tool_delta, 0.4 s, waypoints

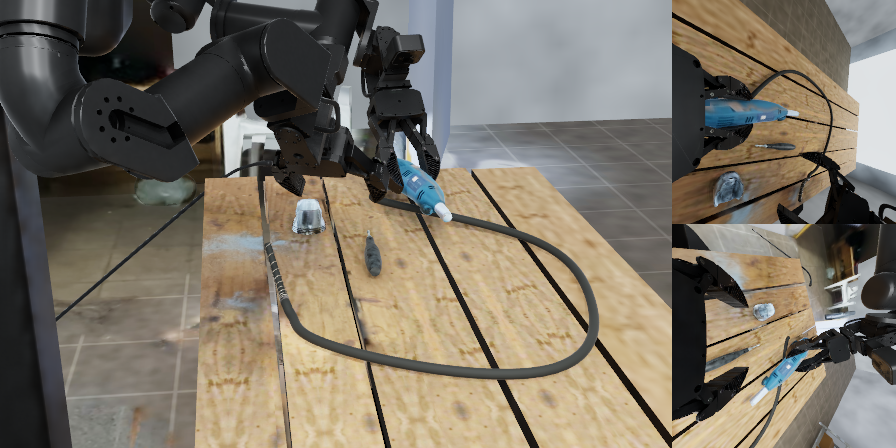R 3 458 1267, 21 72 66, 95 -1 -30, 105. L 118 482 1387, 19 71 -68, -96 -1 -28, 41. Camera 547, 0 37 93, 100 1 0

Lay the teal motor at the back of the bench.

R523444516490502512501 L570478563494501507459
